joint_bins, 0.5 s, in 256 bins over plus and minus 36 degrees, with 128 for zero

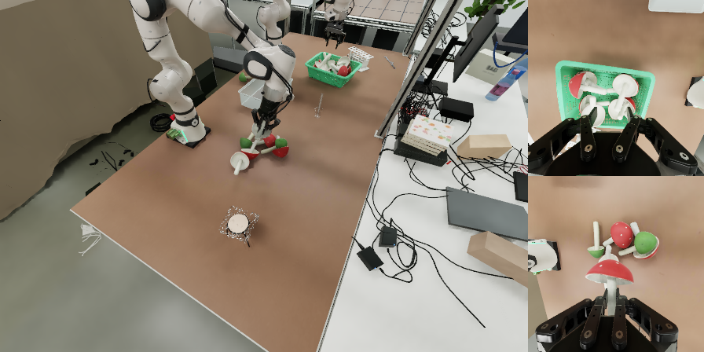R joints 12 2 -5 -126 -11 113 -85, 466 -507 218, -21 -21 -95, 96 12 -24, 19. L joints -26 -2 11 -126 9 117 73, 484 438 240, -6 16 -99, -100 5 7, 65. Camera 851 -1144 874, -31 51 -80, 87 48 -2

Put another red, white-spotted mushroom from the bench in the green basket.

135 137 136 146 144 98 158 0 118 117 118 126 124 120 129 188
